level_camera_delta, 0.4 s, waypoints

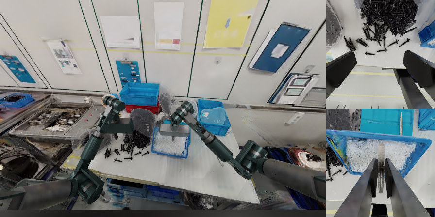R 58 562 427, 4 91 42, 99 0 -10, 10. L -253 577 421, 0 100 1, 100 0 -5, 80. Base. Camera 755, -1 63 77, 100 1 0

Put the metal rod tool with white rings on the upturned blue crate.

R543507623501505499490 L500500500 B500500500
